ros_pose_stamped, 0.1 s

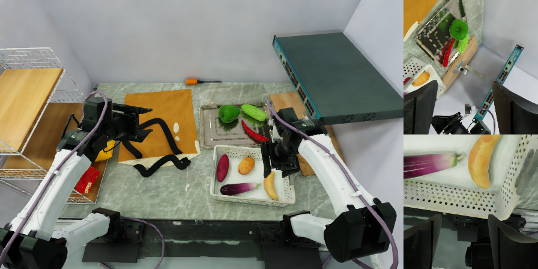R 175 -249 155, 14 8 -99, 5 -100 -7, 56. L 305 177 273, 75 -31 -59, 60 -6 80, 64. Camera -150 -24 888, 55 3 -84, 2 -100 -2
right_pose: {position: {x: 0.1747, y: -0.2488, z: 0.1549}, orientation: {x: -0.997, y: -0.021, z: -0.069, w: 0.037}}
right_gripper: {position: 0.0556}
left_pose: {position: {x: 0.3052, y: 0.1774, z: 0.2734}, orientation: {x: 0.694, y: 0.559, z: 0.218, w: 0.397}}
left_gripper: {position: 0.0641}

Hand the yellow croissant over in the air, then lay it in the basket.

right_pose: {position: {x: 0.1745, y: -0.2465, z: 0.1655}, orientation: {x: -0.996, y: -0.029, z: -0.078, w: 0.042}}
right_gripper: {position: 0.0560}
left_pose: {position: {x: 0.3052, y: 0.1774, z: 0.2735}, orientation: {x: 0.694, y: 0.560, z: 0.219, w: 0.396}}
left_gripper: {position: 0.0644}
